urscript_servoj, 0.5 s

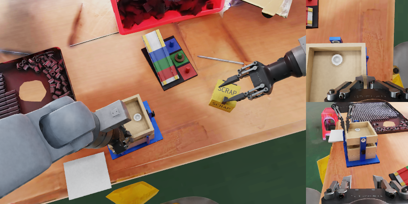R joints 34 17 -85 94 58 7 -58, 425 -188 169, 4 82 -57, 100 -5 -1, 42. L joints 114 50 -63 -115 -78 27 21, 383 96 112, 4 -33 -94, -99 -13 0, 8. Camera 210 80 837, 34 -9 -94, -27 -96 0
servoj([0.5960, 0.3001, -1.4900, 1.6348, 1.0169, 0.1178, -1.0111]) # right
rq_move(150) # right
servoj([1.9919, 0.8783, -1.0996, -2.0157, -1.3612, 0.4748, 0.3696]) # left
rq_move(235) # left

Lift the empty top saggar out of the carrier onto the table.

servoj([1.8258, 0.9452, -1.0652, -1.9243, -1.3993, 0.4416, 0.5633]) # left
rq_move(255) # left
